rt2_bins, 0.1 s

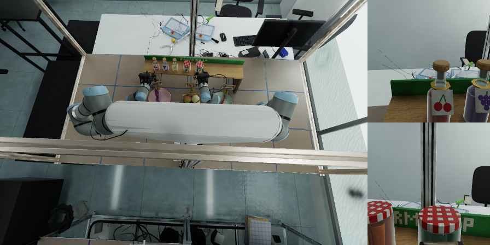R 624 -79 295, 97 13 -22, 13 -99 1, 43. L 567 345 328, 94 -9 -32, -10 -100 1, 62. Camera -233 23 1540, 29 2 -96, 4 -100 -1

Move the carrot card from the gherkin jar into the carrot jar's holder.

0 128 128 130 128 128 128 168 128 128 128 128 128 128 74
